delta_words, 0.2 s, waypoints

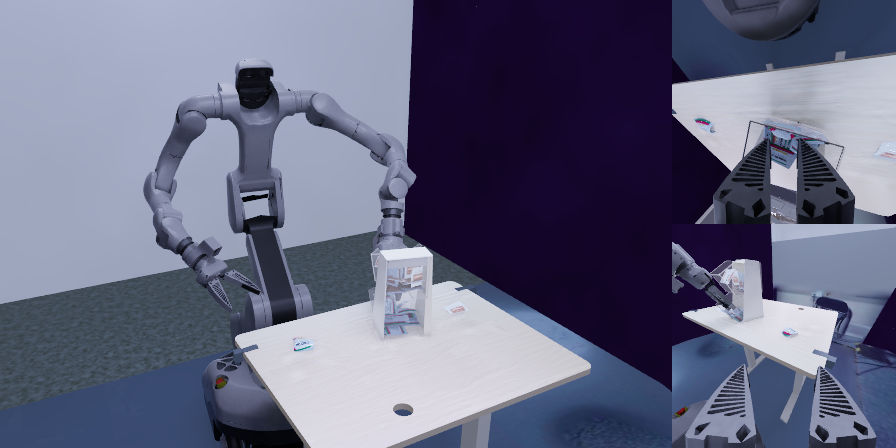R -278 826 1597, 75 47 -46, -53 0 -85, 119. L 164 825 1625, -5 81 -58, 92 27 29, 47. Base. Camera 893, 0 34 94, 100 0 0

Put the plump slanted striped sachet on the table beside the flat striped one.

R right 0 tipaway 0 L left 4 down 22 near 12 tipaway 2 tipleft 1 close 1 B499501501
